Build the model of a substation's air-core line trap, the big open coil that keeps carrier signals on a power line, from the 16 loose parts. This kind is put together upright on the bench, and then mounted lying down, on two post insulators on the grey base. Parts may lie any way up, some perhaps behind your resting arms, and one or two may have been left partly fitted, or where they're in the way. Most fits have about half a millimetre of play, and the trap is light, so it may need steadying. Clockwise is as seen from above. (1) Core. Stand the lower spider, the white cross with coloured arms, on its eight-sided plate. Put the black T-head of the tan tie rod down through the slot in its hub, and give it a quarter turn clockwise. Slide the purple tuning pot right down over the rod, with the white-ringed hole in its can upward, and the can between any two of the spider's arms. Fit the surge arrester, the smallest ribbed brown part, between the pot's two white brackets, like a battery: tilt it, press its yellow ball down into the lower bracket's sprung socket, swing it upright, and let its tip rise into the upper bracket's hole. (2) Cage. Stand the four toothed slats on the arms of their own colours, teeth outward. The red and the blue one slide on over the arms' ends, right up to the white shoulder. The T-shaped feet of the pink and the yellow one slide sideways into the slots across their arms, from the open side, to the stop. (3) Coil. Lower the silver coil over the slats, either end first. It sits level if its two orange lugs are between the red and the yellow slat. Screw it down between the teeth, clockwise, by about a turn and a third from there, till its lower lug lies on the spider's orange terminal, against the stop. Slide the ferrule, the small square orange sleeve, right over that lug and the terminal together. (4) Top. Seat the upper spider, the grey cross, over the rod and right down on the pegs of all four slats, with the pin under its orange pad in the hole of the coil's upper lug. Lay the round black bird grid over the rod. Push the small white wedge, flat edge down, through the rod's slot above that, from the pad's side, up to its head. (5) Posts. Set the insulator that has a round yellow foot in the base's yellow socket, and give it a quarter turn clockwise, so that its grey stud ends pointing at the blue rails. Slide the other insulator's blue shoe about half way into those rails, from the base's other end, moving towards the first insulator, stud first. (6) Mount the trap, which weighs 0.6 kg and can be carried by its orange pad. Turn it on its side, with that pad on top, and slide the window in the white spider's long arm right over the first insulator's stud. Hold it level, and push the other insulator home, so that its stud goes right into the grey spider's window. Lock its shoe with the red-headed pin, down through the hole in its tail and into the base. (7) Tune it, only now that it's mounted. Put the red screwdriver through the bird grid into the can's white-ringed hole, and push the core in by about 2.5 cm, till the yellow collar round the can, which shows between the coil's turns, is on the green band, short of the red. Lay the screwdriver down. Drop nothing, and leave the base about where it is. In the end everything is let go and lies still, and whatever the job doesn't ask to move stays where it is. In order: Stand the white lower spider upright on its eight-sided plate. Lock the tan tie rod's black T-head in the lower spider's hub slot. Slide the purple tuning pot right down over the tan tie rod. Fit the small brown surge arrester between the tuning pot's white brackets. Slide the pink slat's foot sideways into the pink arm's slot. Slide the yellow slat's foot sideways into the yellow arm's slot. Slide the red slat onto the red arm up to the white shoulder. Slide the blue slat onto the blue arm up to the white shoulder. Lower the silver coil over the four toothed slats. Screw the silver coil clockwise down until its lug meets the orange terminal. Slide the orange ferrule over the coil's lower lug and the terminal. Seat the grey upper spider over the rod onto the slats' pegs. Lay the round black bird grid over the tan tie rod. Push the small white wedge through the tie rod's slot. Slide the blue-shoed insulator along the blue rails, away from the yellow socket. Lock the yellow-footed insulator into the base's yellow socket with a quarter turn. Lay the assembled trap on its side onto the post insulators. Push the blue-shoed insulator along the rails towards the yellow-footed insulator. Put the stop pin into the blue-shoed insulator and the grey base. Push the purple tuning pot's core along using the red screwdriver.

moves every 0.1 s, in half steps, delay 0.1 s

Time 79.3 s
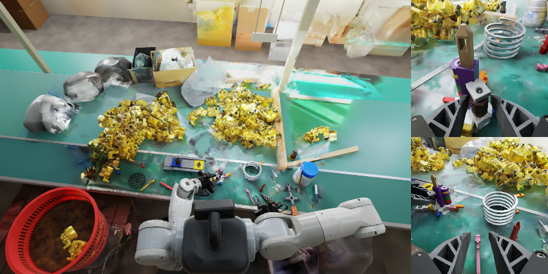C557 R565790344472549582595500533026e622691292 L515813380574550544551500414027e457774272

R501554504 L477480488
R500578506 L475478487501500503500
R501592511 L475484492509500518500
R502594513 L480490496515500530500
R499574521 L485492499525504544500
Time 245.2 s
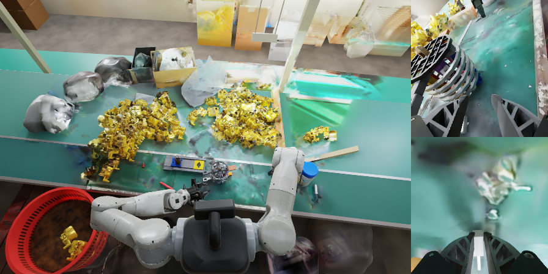C557 R604827387499600501404500471012e577698349 L500809363573554543515548413029e394729308

R500500500500500500490
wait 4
R500488500
R500476500
R487458502500494500490
R472446501500486500490
R439440505500468500490
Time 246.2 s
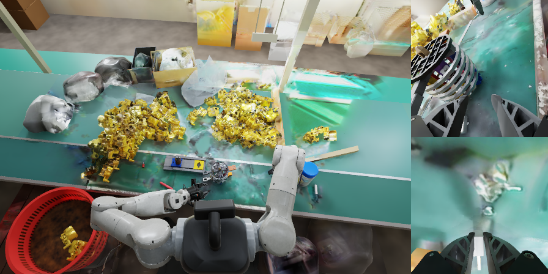C557 R602821387499600501405500468012e575693349 L500809363573554543515548413029e394729308

R415438503500452500490
R395440505500438500490
R391444503500430500490
R389450505500428500490
R389452503500428500490
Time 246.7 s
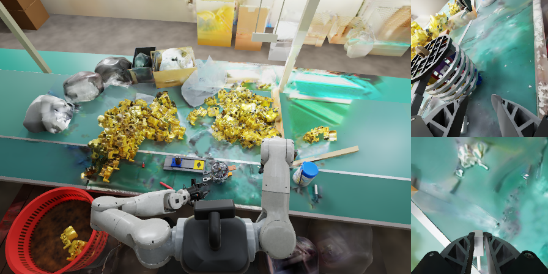C557 R579806388499600501434500425012e559677348 L500809363573554543515548413029e394729308

R389454505500426500490
R389454505498426499490
R389456505498430499490
R386458506500432500490
R398466503500444500490
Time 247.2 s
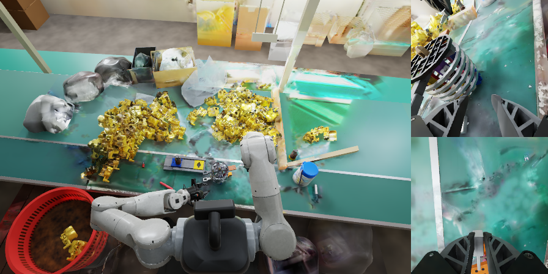C557 R550795390499600499495499400012e540669343 L500809363573554543515548413029e394729308

R408474503500456500490
R432496502502474501490e491496495
R447512501502486501490e509504505
R469518498
R484518499
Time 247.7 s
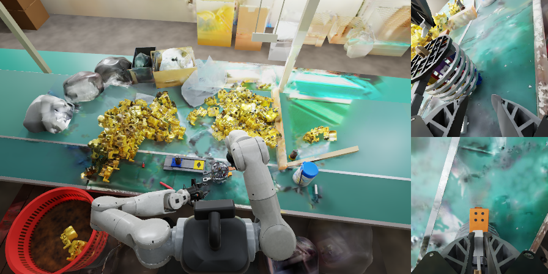C557 R531793390500600499523499403012e534667341 L500809363573554543515548413029e394729308

R496510501
R497504501e511502504
Re511498504
hold
hold
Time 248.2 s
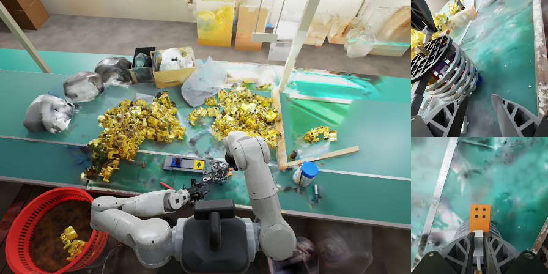C557 R530795390500600499523499403012e535669342 L500809363573554543515548413029e394729308

hold
hold
R496502499 L497488503496500501511
R492504497501502498490 L496476507492498499511
R491506497 L489442520481498500507
R492506497500502500490e517502506 L486420523468498502500
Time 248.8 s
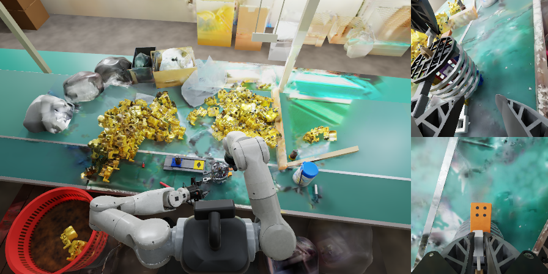C557 R529795390500600500523500403012e534669342 L499805363573557539516542410039e393727308

R496504499e525500506 L475412549462496500500
R494500500 L466428558458496500500
R496500499 L454460573465494503500
L456486574472496503500
L475514557480496504500
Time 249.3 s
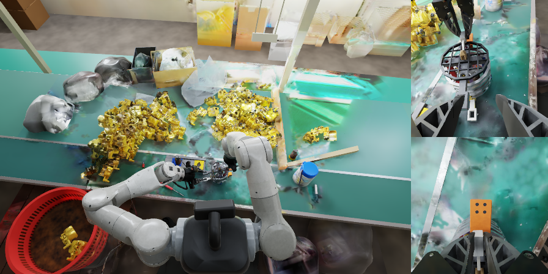C557 R528796389500600500522500402012e537669343 L492790374572568517517507402040e392718312

Re516500503 L496524543489496502500
Re518500504 L507526517493498502500
L506524506
L504514501
L500506500
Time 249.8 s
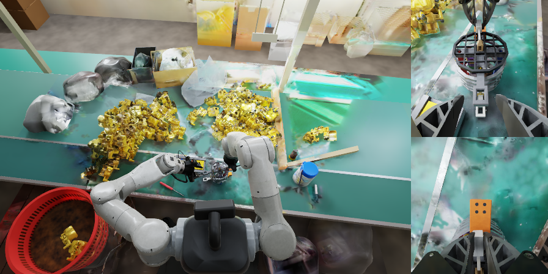C557 R528796389500600500522500402012e539669343 L492794381570570513519500402040e397719319

hold
hold
hold
hold
hold
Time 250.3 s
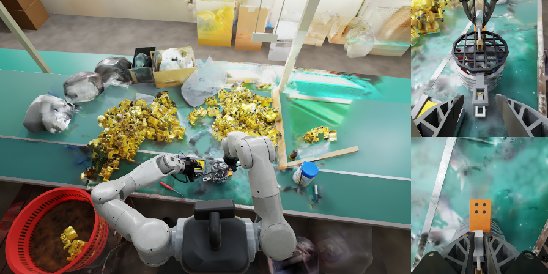C557 R528796389500600500522500402012e539669343 L492795381570570513519500402040e397719319

L506510502
L510520501
L517526499
L518528502
L514520503
L508512503
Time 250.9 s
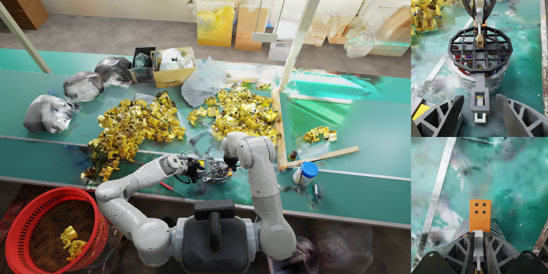C557 R528796389500600500522500402012e539669343 L495800382570570513519500402040e400722321

L504506501
hold
hold
hold
hold
L502500501500500500460
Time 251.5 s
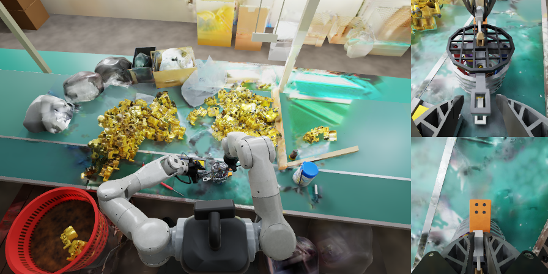C557 R528796389500600500522500402012e539669343 L496801382570570513519500402040e400722322

L500500500500500500460
L500500500500500500475
L500500500500500500479
L500500500500500500479
L500500500500500500479
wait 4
R498502499
R494502498503502499490
R492502497
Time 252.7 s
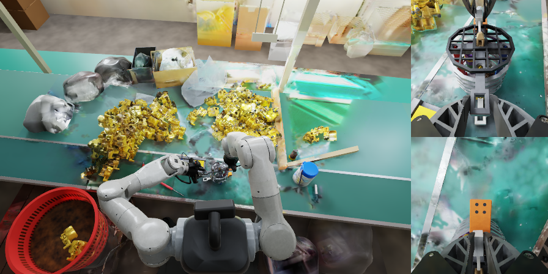C557 R528796389500600500522500402012e539669343 L496801382570570513519500402022e400723322

R491498497
R492498499
R490498499
R488500498e508502503
R485500499e509502503
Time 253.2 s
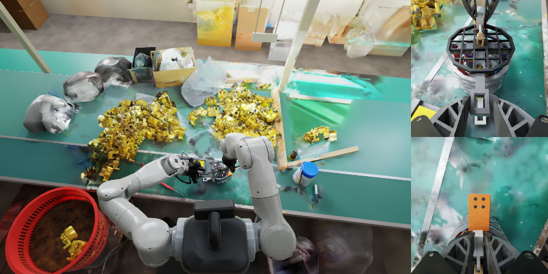C557 R526796388501600501521501402012e538669343 L496801382570570513519500402022e400723322

R482502498
R482502498
R482500496
R482500496
R486500497
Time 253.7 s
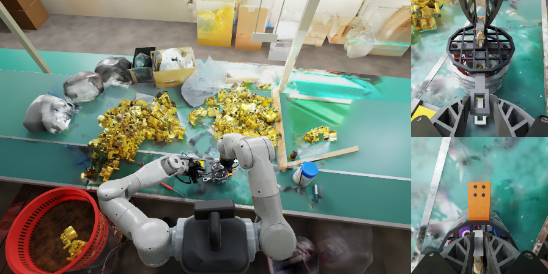C557 R523796388501600501521501402012e538669343 L496801382570570513519500402022e400723322

R488500498
R488500498e509504505
R488500498e511504506
R488500498
R490500499
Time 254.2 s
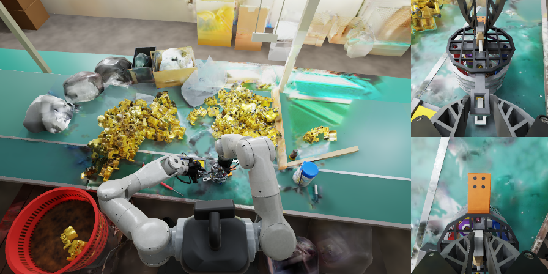C557 R520796387501600501521501402012e539669343 L496801382570570513519500402022e400723322

R494500500
R494500500
R494500500
R494500500
R494500498
R496500499
R496500499
R496500499
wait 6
R496500499499500502514 L501500498500500500514
R496500499499500502511 L501500498500500500512
R500500500500500500508 L501500498500500500509
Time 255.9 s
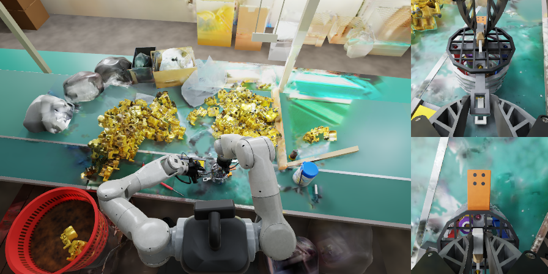C557 R519796387500600501521501402017e539669343 L496801382570570514519500402027e400723322

R509500503
R509500503
R506500502
hold
hold
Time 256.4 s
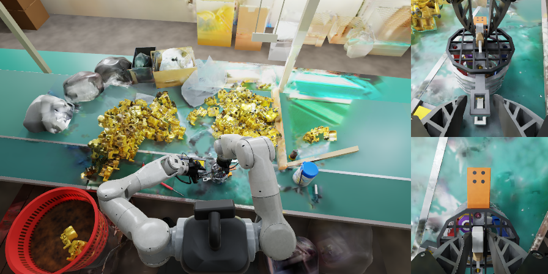C557 R519797387500600501521501402021e539669343 L496801382570570514519500402032e400722321

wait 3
R500488500 L492488499
R500474500 L484478497
R517460506500506500500 L465450503
R535454510501512498500 L449428506500498500500
R574466519505532497500 L422424531502492501500
R599478525509550497500 L406430546503490499500
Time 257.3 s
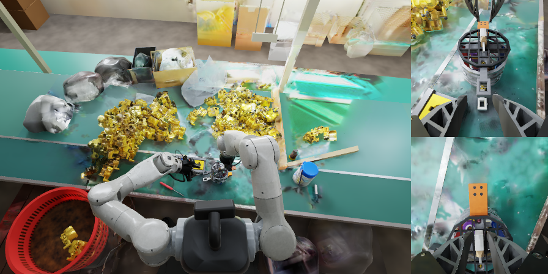C557 R525789389502600502513501401021e542664341 L486791382569571514521499402032e395717317

R622488526509564497500 L389454566503486499500
R623492529511570498500 L383476570502484501500
R626498528513574498500 L383514566502484501500
R618500527515574499500 L387538565502486501500
R614502524516574501500 L410570548499488502500
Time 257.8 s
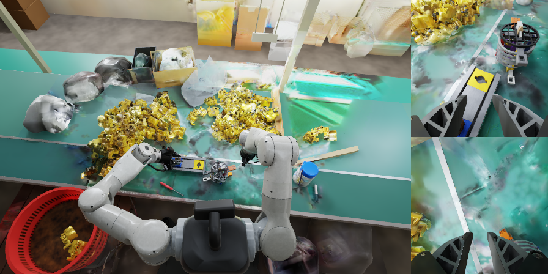C557 R556786396508599510454513412021e557662340 L458786397567570523532500405032e391713312

R611502527518574502500 L435580537500488500500
R611502527520574504500 L466576525498492499500
R609502526521574507500 L489562521
R612504525521574507500 L505538516
R611504527521572507500 L508524509
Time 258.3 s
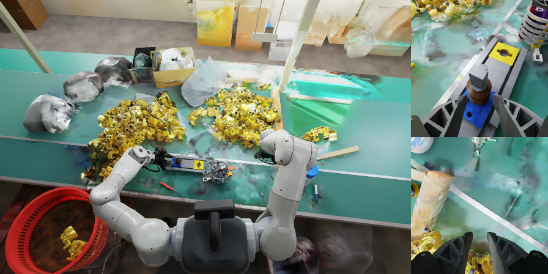C557 R585787403514597520408521466021e572665339 L448803405566570527538500408032e396720318

R614506530524572510500 L506508506
R620506532526572511500 L504502501
R624510531525568513500
R624510533525564513500
R614514530520554509500e535552503
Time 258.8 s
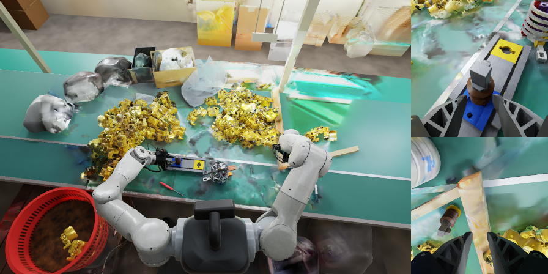C557 R615789411521593530406511533021e586673338 L448806406565571527538500408032e398721319

R595516530518542508500e525554508
R569524526511526506500
R548534520505514504500
R522530516504506501500
R510524508
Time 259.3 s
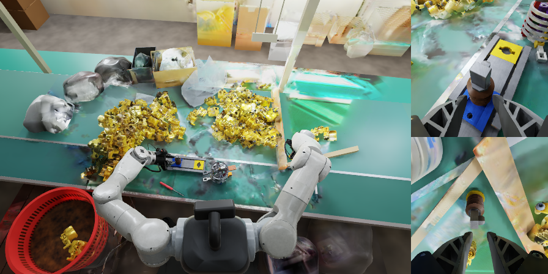C557 R634794417525591533419501558021e592686339 L448806406566570527538500408032e398721319

R500512506
R498502506
R496498505
R496498505
R497500503
R497500503
hold
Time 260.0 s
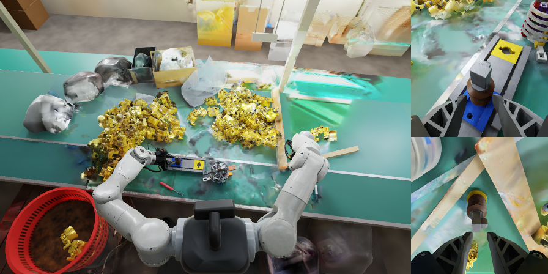C557 R635796417525591533419501559021e592689340 L448806406566570527538500408032e398721319

hold
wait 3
R500500500500500500524 L506506502500500500525
R500500500500500500524 L509512505500500500525
R500500500500500500513 L511518504499498502514
L511520504
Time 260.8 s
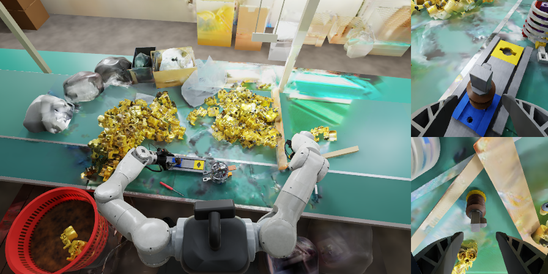C557 R635796418525591534419501559044e592689340 L450807407565570528539500408056e399722320

L516526501
L518532504
L513528504
L511522504
L508516503
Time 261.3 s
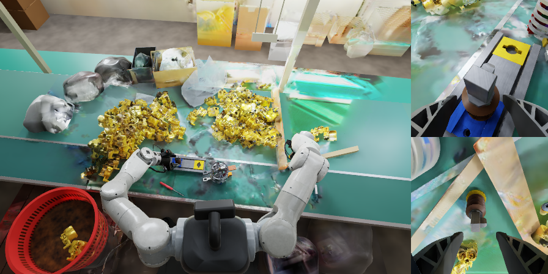C557 R635796418525591534419501559044e592689340 L454813408565571528539500408057e402725323

L506514500
L500508500
L499504497
hold
hold
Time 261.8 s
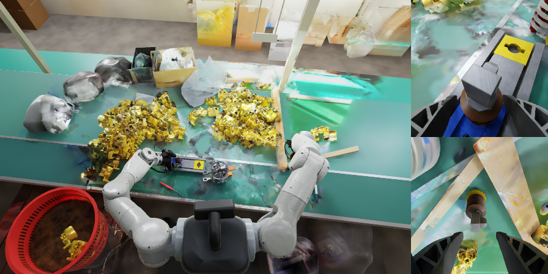C557 R635796418525591534419501559044e592689340 L455814409565571528539501408057e404726324

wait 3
L500502500500500500460
L500502500500500500460
L500500500500500500460
L500500500500500500464
L500500500500500500464
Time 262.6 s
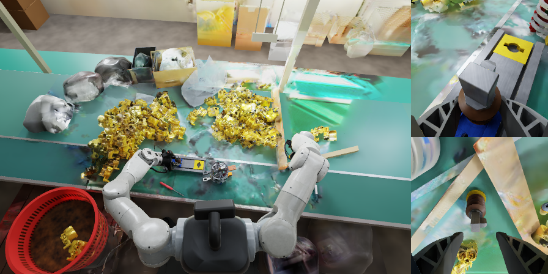C557 R635796418525591534419501559044e592689340 L455815408565571528539500408037e404726324

L500500500500500500464
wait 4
L496500501
L491500501
L485500501
L482500502
L476500502
L473500504
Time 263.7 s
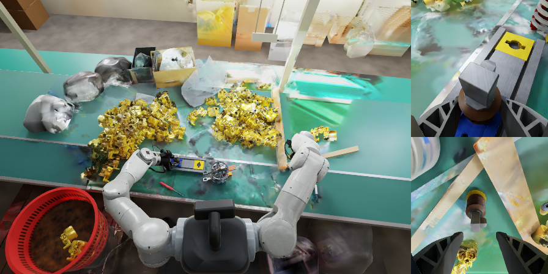C557 R635796418525591534419501559044e592689340 L452815409565571528539500408037e404726324

L473500504
L476500502
L480500502
L484500503
L491500501
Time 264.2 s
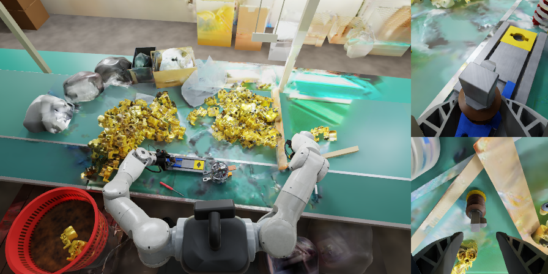C557 R635796418525591534419501559044e592689340 L446815409565571528539500408037e404727324

hold
hold
hold
R501510504 L500500500500500500514
R502522507499502502500 L500500500500500500513
R503540509 L500500500500500500511
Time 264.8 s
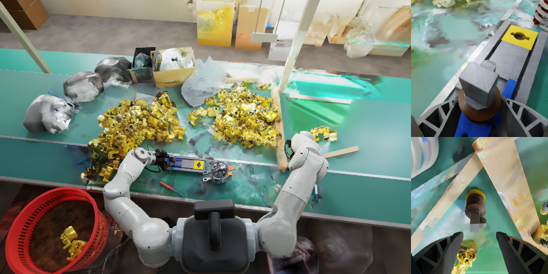C557 R635798418525591534419500559044e591691341 L445815409565571528539500408043e404727324

R509548511
R508542509
R508532507
R504520506
R504516501
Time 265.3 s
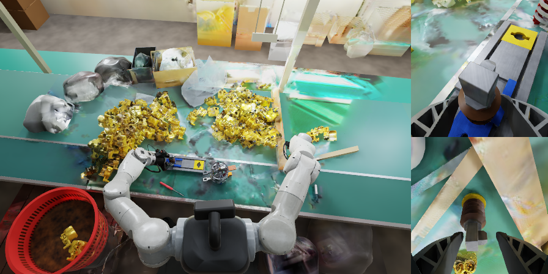C557 R636807421524591533419500559044e590702343 L445815409565571528539500408048e404727324

R501508503
hold
hold
hold
hold
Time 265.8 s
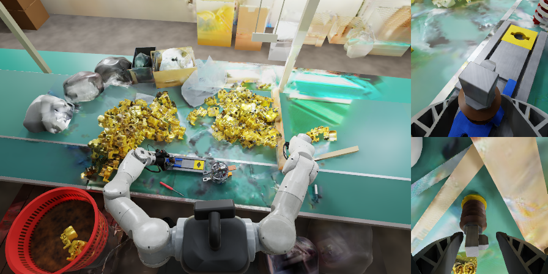C557 R637808421524591533419500559044e590704343 L445815409565571528539500408048e404727324

R500500500500502500460
R501500498500502500460
R500500500500500500471
R500500500500500500477
R501500498500500500476
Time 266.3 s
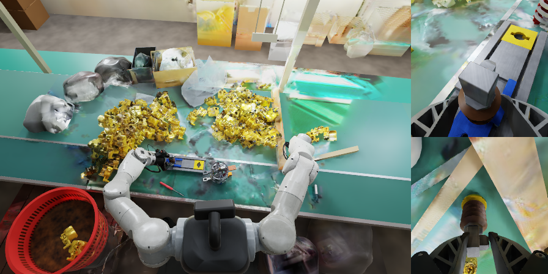C557 R636808421524591533420500560025e590704343 L445815409565571528539500408048e404727324

R501500498500500500476
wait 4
R502486501
R502474501
R493442502500498500490
R485422499500494500490
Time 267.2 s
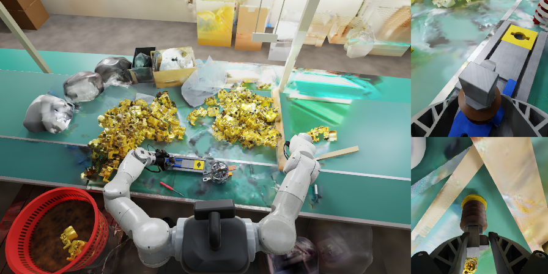C557 R636805421524591533420500559025e590699342 L445815409565571528539500408048e404727324

R454404499504484501490
R424402493504474501490
R399408493503466503490
R391414493504462501490
R384428488502460501490
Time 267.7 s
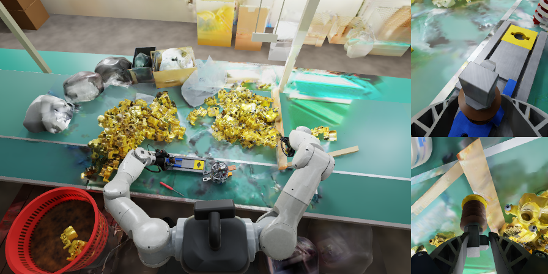C557 R620783419516591538409499541025e589675336 L445815409565571528539500408048e404727324

R378438486501458503490
R374452487503454503490
R372460486503452503490
R366472484503450503490
R365478486503448503490
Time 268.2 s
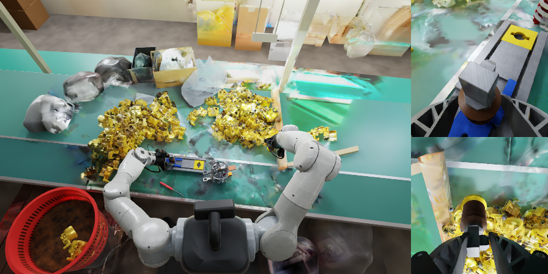C557 R588771415498590543400497500025e583660330 L445815409565571528539500408048e404727324

R366486484501446503490e459478503
R365490486502446501490e455484508
R368496485502446501490
R363500486501444503490
R366506484502444501490
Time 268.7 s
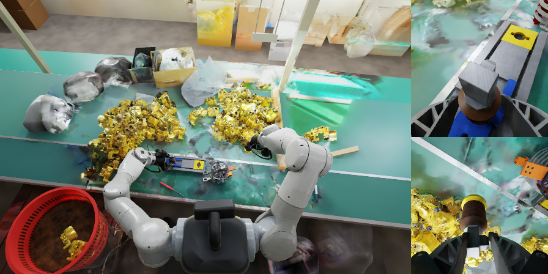C557 R554768411476590537412496452025e574656331 L445815409565571528539500408048e404727324

R365510486502446501490
R367516487500446500490
R365520488501446498490
R367528489501450498490
R369536488501450498490
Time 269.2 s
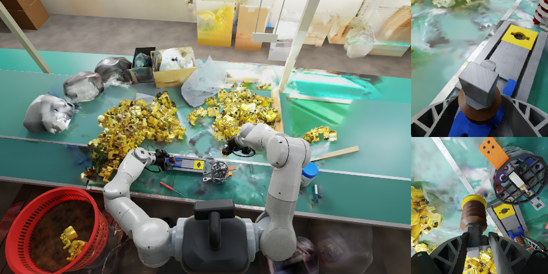C557 R520772407462590522446497416025e561660338 L445815409565571528539500408048e404727324

R375548488501454498490
R377556488501456498490
R394558490501462498490
R408558492501470498490
R440556497501482498490
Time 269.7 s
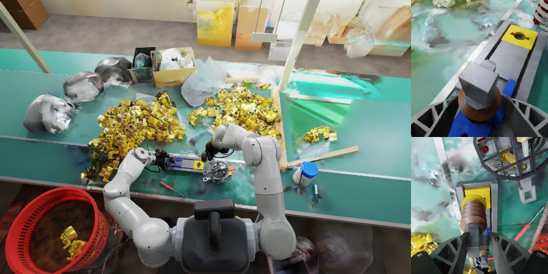C557 R491785403459591506482498402025e545674346 L445815409565571528539500408048e404727324

R463554498502490501490
R485540499
R496528501
R499512504
R497504501
